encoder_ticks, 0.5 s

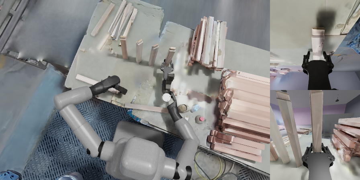R joints 39 18 -57 -74 38 -9 -33, 661 -45 156, 98 18 9, 18 -98 0, 36. L joints -108 51 133 -102 -7 43 -67, 396 350 28, 4 34 -94, -99 10 0, 61. Camera 125 50 1447, 21 5 -98, 26 -97 0
2486,2254,1396,1203,2479,1942,1670,36,819,2630,3557,890,1972,2537,1283,61

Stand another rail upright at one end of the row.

2482,2248,1393,1215,2475,1932,1671,62,834,2627,3556,901,1968,2534,1290,0
